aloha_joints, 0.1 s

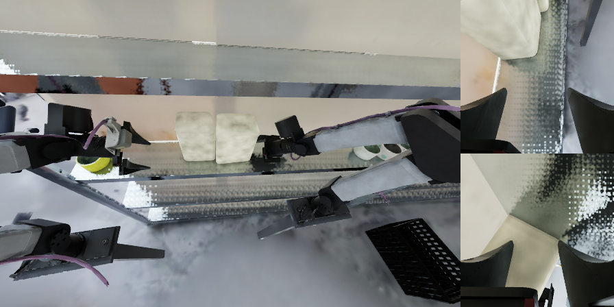R joints 26 83 26 3 -6 116, 271 -214 29, 48 35 -80, -87 7 -49, 64. L joints -18 71 35 -11 53 57, 236 198 112, 13 -88 -45, -97 -2 -24, 87. Camera -88 -1 557, 55 -16 -82, -16 -98 8
[-0.323, 1.244, 0.605, -0.200, 0.922, 1.000, 1.00, 0.451, 1.444, 0.452, 0.050, -0.109, 2.027, 0.74]

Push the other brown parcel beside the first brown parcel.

[-0.323, 1.244, 0.605, -0.200, 0.922, 1.000, 1.00, 0.467, 1.435, 0.486, 0.066, -0.076, 2.040, 0.74]
